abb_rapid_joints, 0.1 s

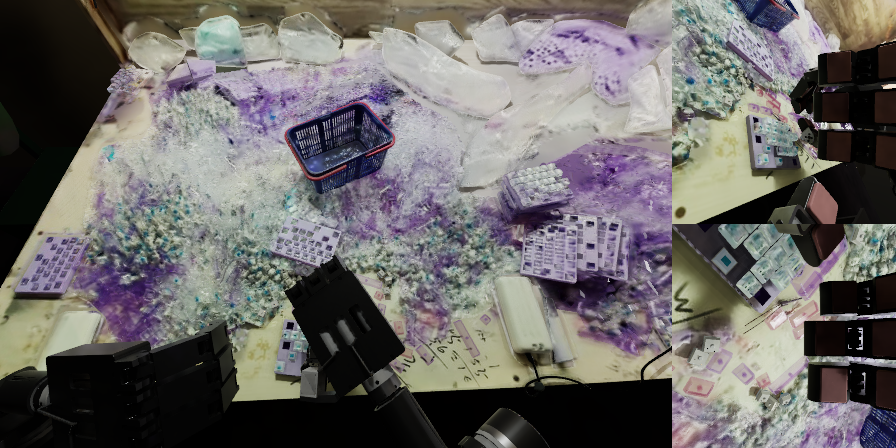R joints 94 -102 -117 -54 -6 -29 -22, 352 13 72, 19 81 -55, 96 -27 -7, 18, tips -20 94 159, -31 119 148, -40 128 115, -38 147 90. L joints 74 75 121 43 -141 -101 -23, 238 158 150, -54 -73 -42, -64 68 -35, 31, tips -19 -100 155, -32 -131 149, -39 -149 123, -38 -168 97. Camera 215 1 619, 53 -3 -85, -3 -100 2
T_ROB_R: MoveAbsJ [94.4,-101.6,-117.3,-53.9,-5.7,-28.9,-21.9], vmax, fine, tool0;
T_ROB_R: g_MoveTo 17.8;
T_ROB_R: Set_thumb [-20.3,93.5,158.5];
T_ROB_R: Set_index [-31.1,119.0,148.0];
T_ROB_R: Set_middle [-40.4,128.1,114.7];
T_ROB_R: Set_ring [-37.9,146.7,89.5];
T_ROB_L: MoveAbsJ [74.3,74.9,121.2,42.7,-141.2,-100.6,-22.5], vmax, fine, tool0;
T_ROB_L: g_MoveTo 31.4;
T_ROB_L: Set_thumb [-19.3,-99.9,155.4];
T_ROB_L: Set_index [-32.4,-131.0,148.8];
T_ROB_L: Set_middle [-39.2,-148.6,122.9];
T_ROB_L: Set_ring [-38.4,-167.7,97.2];

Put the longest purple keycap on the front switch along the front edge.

T_ROB_R: MoveAbsJ [94.6,-106.8,-120.2,-47.3,2.8,-27.9,-29.8], vmax, fine, tool0;
T_ROB_R: g_MoveTo 16.7;
T_ROB_R: Set_thumb [-20.1,93.6,158.6];
T_ROB_R: Set_index [-31.1,119.4,148.4];
T_ROB_R: Set_middle [-40.3,128.6,115.1];
T_ROB_L: g_MoveTo 30.5;
T_ROB_L: Set_thumb [-19.7,-99.6,155.8];
T_ROB_L: Set_index [-32.4,-130.7,148.6];
T_ROB_L: Set_middle [-39.4,-148.1,122.6];
T_ROB_L: Set_ring [-38.5,-167.4,97.0];
